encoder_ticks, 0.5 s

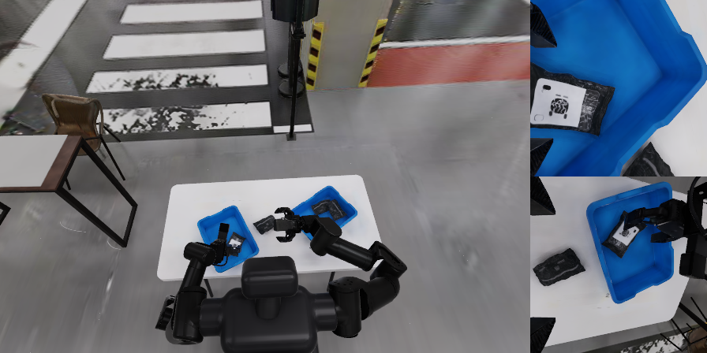R joints -36 -50 49 -137 4 54 49, 423 -52 268, 35 54 -76, 91 0 42, 104. L joints -2 24 -11 -116 47 76 25, 416 188 57, 46 -12 -88, -25 -97 0, 96. Camera -136 -9 1481, 57 -1 -82, -4 -100 -2
1640,1477,2606,488,2090,2664,2608,104,2022,2322,1919,732,2579,2914,2333,96

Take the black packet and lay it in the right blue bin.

1640,1477,2606,488,2090,2664,2608,104,2040,2348,1895,707,2591,2870,2337,96
